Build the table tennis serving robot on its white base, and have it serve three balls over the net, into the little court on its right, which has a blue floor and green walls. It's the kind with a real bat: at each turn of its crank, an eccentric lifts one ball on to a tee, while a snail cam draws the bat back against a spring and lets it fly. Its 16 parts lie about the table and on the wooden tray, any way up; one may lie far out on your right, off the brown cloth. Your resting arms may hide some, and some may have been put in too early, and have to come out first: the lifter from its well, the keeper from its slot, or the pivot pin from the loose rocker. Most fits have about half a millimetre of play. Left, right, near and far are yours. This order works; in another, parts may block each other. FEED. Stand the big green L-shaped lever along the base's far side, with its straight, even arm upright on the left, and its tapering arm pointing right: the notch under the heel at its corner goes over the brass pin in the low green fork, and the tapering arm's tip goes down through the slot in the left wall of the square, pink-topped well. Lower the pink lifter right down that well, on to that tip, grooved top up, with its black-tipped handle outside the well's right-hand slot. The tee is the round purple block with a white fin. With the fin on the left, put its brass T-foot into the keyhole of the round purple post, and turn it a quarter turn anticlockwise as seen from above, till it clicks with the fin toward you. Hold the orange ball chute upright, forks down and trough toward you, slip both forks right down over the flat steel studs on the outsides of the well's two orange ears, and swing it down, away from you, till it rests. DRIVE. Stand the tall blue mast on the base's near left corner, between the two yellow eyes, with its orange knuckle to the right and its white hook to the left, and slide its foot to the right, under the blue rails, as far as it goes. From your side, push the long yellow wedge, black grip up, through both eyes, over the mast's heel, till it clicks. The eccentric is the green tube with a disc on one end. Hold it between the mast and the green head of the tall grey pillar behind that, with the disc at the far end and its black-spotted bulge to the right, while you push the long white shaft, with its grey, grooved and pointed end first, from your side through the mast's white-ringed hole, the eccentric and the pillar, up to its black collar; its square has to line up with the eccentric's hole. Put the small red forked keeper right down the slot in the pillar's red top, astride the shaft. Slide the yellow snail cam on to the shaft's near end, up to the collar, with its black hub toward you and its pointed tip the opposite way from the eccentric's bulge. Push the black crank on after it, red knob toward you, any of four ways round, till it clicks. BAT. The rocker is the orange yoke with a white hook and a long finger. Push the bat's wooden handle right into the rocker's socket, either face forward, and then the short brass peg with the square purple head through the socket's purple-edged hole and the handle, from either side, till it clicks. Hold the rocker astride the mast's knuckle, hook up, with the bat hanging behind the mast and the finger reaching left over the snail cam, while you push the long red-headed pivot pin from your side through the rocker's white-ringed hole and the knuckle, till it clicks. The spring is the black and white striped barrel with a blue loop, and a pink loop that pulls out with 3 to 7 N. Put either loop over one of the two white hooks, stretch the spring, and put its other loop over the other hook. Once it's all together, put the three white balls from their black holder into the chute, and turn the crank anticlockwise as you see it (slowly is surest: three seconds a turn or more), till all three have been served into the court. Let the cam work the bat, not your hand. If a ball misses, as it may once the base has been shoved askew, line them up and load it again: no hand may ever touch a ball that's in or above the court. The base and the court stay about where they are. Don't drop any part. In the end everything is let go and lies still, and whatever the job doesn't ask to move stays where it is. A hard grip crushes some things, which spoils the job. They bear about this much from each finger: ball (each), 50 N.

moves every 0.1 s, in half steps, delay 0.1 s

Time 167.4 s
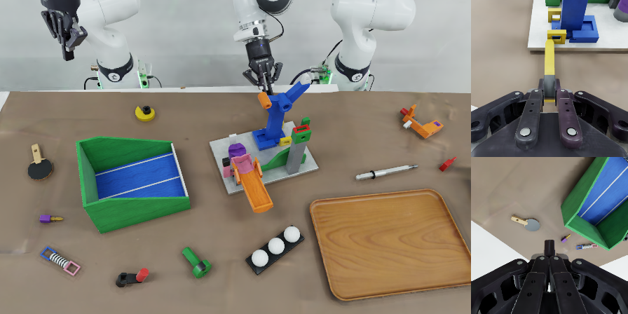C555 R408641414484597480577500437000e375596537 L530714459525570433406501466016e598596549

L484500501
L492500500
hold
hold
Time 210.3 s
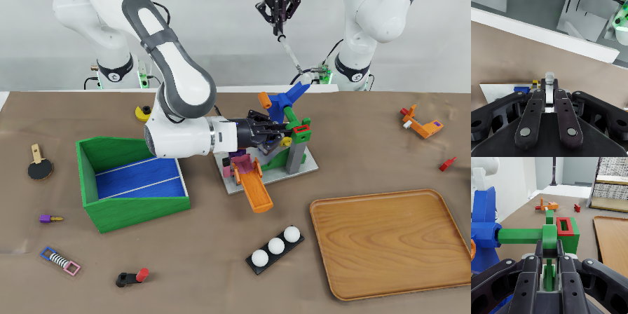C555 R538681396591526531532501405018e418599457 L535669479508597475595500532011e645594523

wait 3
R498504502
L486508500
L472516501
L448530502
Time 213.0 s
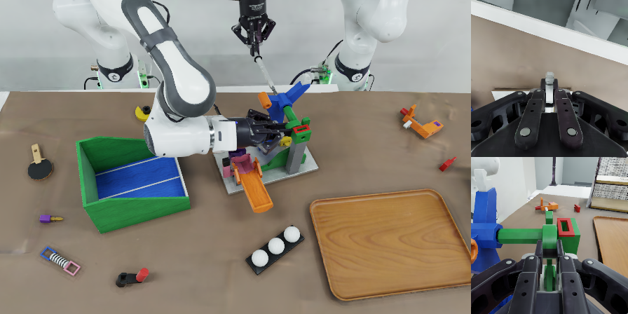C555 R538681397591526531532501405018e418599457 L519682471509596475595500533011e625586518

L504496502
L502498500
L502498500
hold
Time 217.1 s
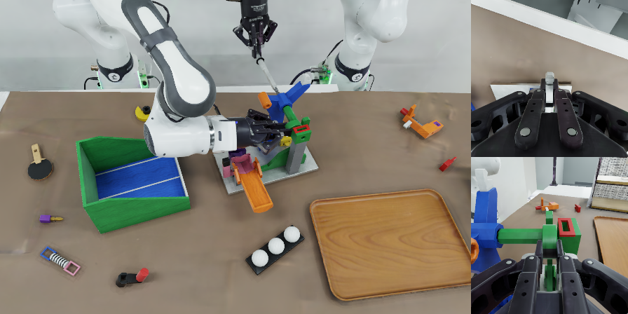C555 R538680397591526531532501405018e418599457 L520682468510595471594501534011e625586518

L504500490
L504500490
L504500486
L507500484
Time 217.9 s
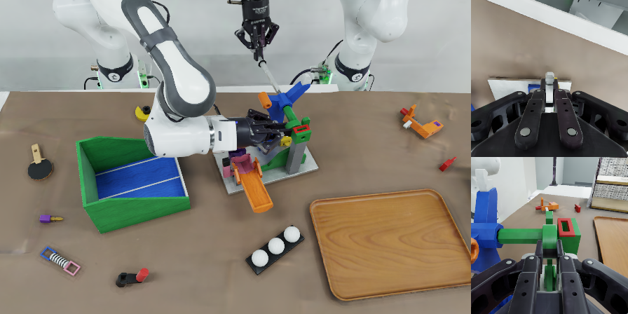C555 R538680397591526531532501405018e418599457 L521681465511595471593501536011e625586518

L507502482
L505502480
L505502482
L505502484
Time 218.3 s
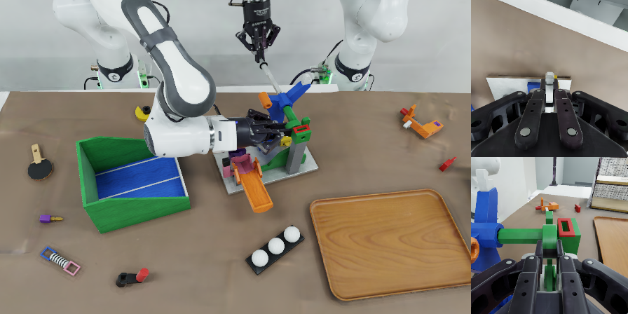C555 R538680397591526531532501405018e418599457 L522681463511595471593500536011e625586518

L502502486
L502502488
L502502488
L502502486
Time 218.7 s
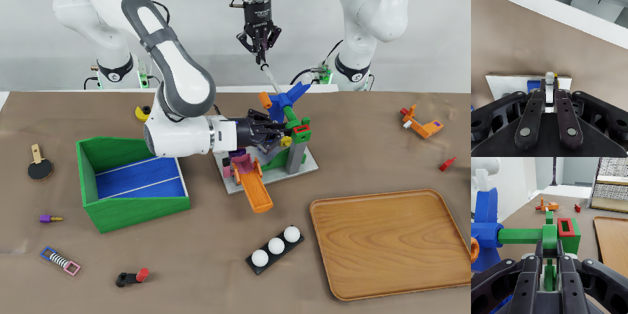C555 R538680397591526531532501405018e418599457 L523681461511595471593500536011e625586518

L505502484
L505502482
L505504484
L505504484
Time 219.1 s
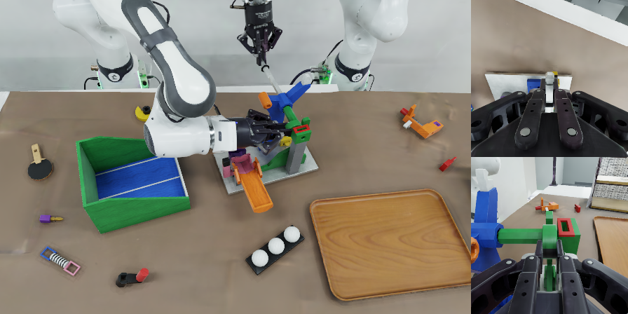C555 R538680397591526531532501405018e418599457 L523681459511595471593500536011e625586518

L504504486
L505502484
L505502484
L507502484
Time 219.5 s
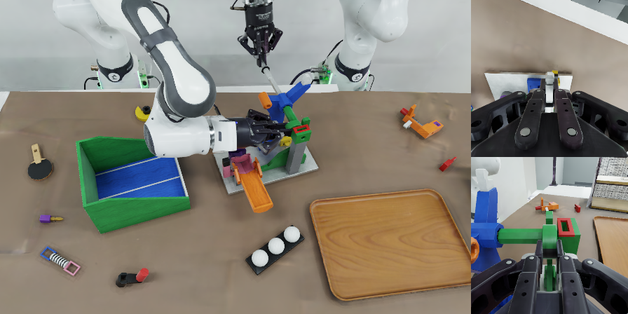C555 R538680397591526531532501405018e418599457 L523681458511595471593500536011e624586518

L507502480
L509502478
L507502482
L509504480
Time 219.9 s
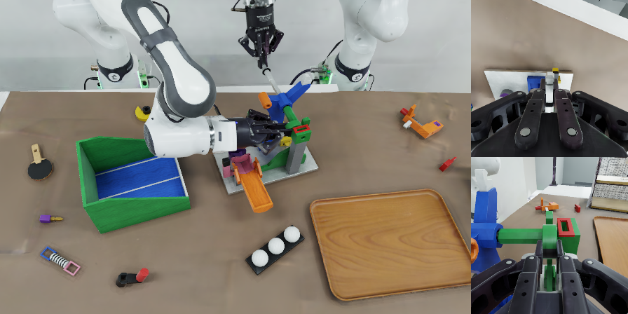C555 R538680397591526531532501405018e418599457 L524681456511595471593500536011e624586518

L509504478
L509504480
L509504480
L509504480
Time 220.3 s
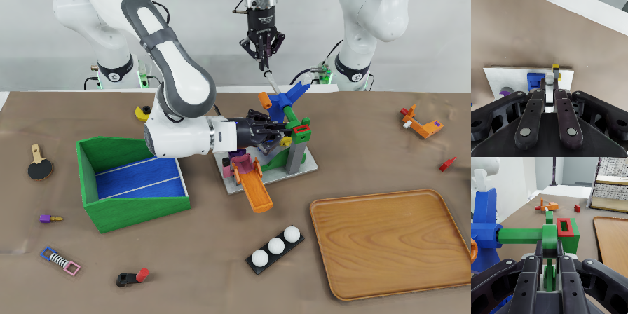C555 R538680396591526531532501405018e418599457 L525681454511595471593500536011e624586518

L507506484
L506506486
L504506488
L504506488
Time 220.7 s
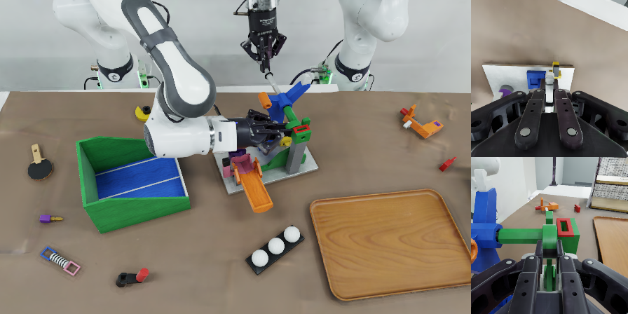C555 R538680396591526531532501405018e418599457 L526681452511595471593500536011e624586517

L504506488
L504504488
L504504488
L507504484
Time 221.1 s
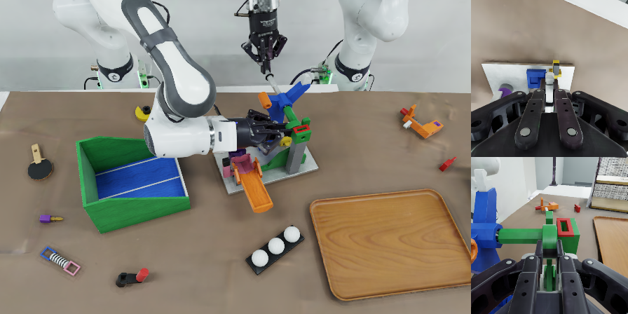C555 R538680396591526531532501405018e418599457 L526681451511595470593500536011e624586517

L507504482
L509506478
L509506476
L509506478
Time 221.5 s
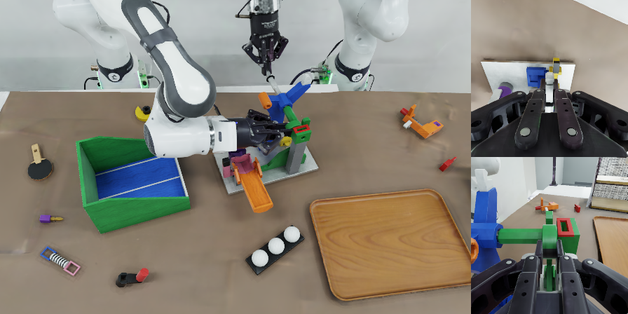C555 R538680396591526531532501405018e418599457 L527681449511595471593500536011e624586517

L509506476
L511506470
L513504468
L515504462
L500500500500500500490
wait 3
L504502496500502492490
L508502492500504486490
L506500490503504484490
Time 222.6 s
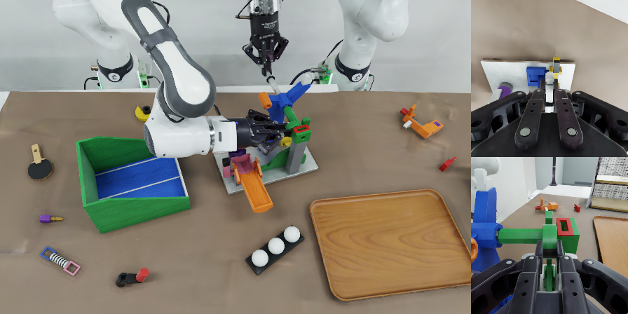C555 R538681396591526531532501405018e418599457 L527681449512595471594499535011e623586517

L502498488503504484490
L500500486502504492490
L498504486500504498490
L502508486496504508490
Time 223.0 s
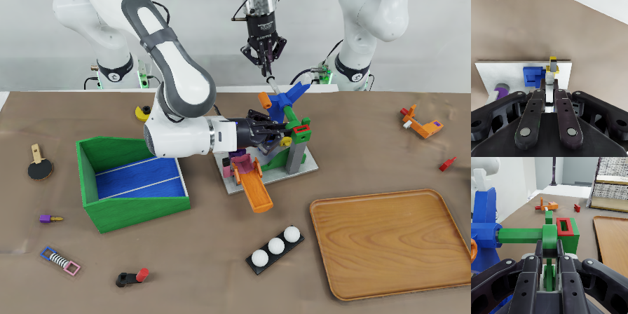C555 R538681396591526531532501405018e418599457 L526681448517594472593494535011e620585515

L504510486494504514490
L508510488491504520490
L516508489489504526490
L520502489489504526490
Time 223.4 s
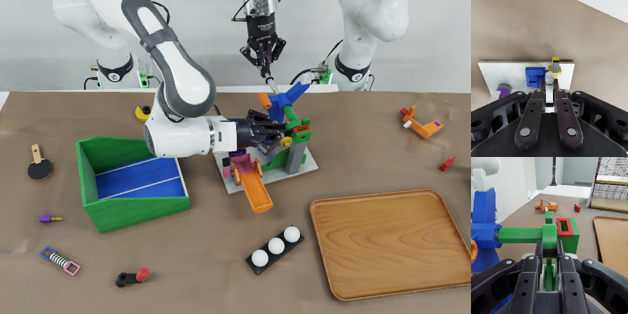C555 R538680396591526531532501405018e418599457 L526682448512595470594499535011e622586516

L522496489491504522490
L520492489494502514490
L516488487498502506490
L513490484500502496490
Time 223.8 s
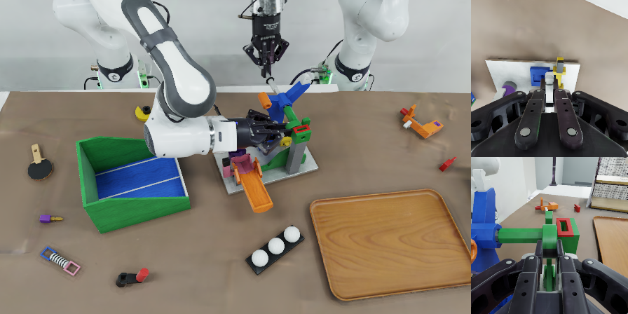C555 R538680396591526531532501405018e418599457 L526682448506595468594505534011e626586519

L509490482502502488490
L507494482505502482490
L501502482507500478490
L498508486507502480490
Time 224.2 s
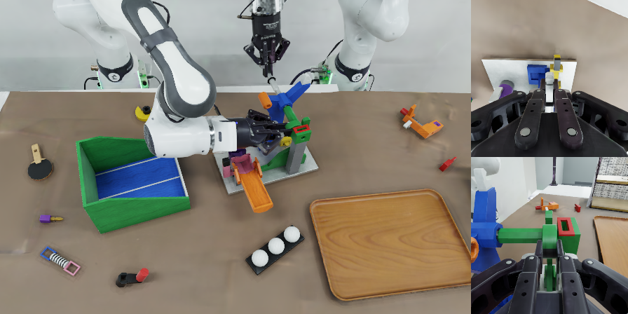C555 R538681397591526531532501405018e418599457 L527681447512595470594499535011e624586517

L500514490507502484490
L506510492502502492490
L510506494500504500490
L510502492498504508490
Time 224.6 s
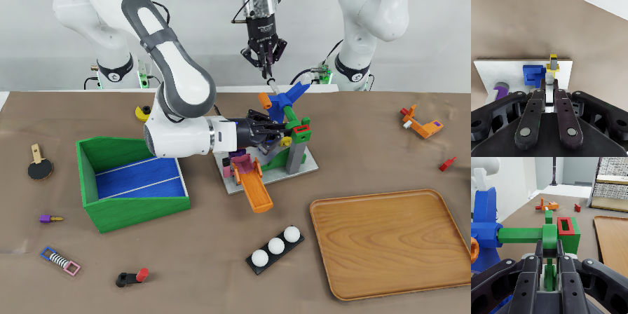C555 R538681397591526531532501405018e418599457 L527682447517594471593494535011e620585515

L508500492495504516490
L510500488495504516490
L513500484496504514490
L513500484496504512490
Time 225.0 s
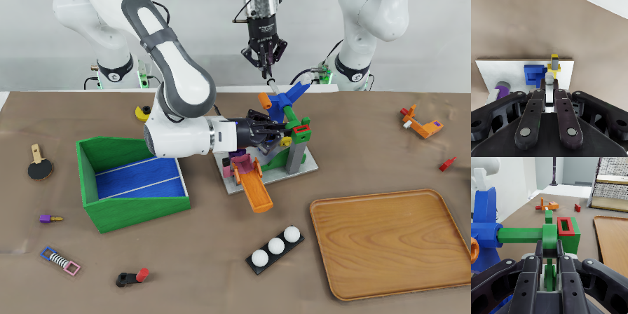C555 R538681397591526531532501405018e418599457 L527682446514594470593497535011e620585516

L510500488498504508490
L510500490498504506490
L510500490498504506490
L510500490498504506490
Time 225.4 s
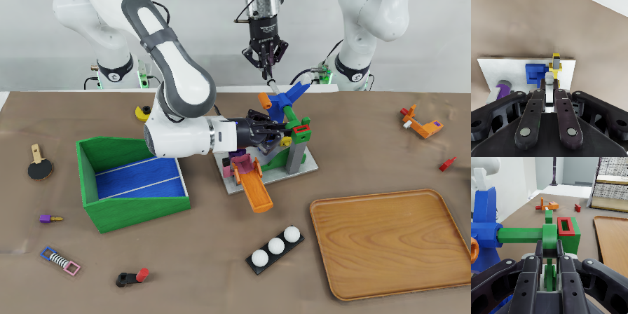C555 R538681397591526531532501405018e418599457 L527682446514594470593498536011e621585516

L510500492498504506490
L510500492498504506490
L510500492498504504490
L510500492498504504490
